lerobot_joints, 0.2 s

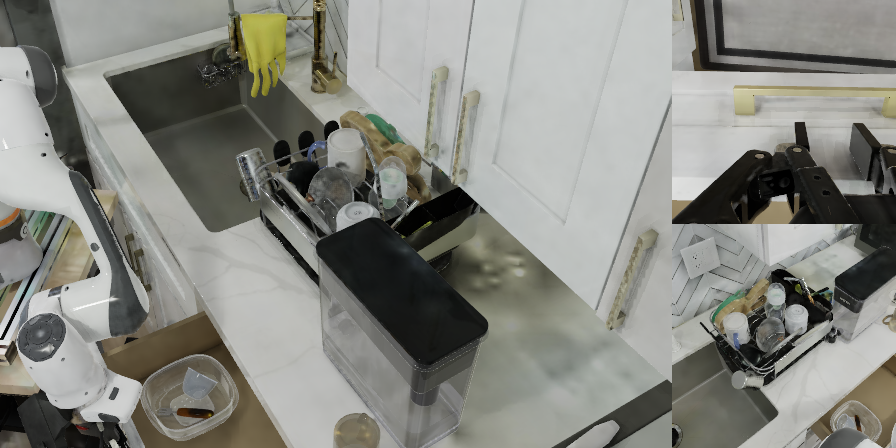R joints -35 30 -18 -111 29 137 -108, 400 -480 -80, 14 8 -99, -58 81 -1, 32. Camera 807 -1160 1106, -5 73 -68, 100 8 1
{"j1.pos": -35.3, "j2.pos": 29.5, "j3.pos": -18.2, "j4.pos": -110.7, "j5.pos": 28.7, "j6.pos": 137.2, "j7.pos": -108.3, "grip.pos": 37}

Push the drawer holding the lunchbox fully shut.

{"j1.pos": -37.0, "j2.pos": 30.2, "j3.pos": -11.6, "j4.pos": -108.9, "j5.pos": 37.8, "j6.pos": 134.8, "j7.pos": -110.5, "grip.pos": 37}
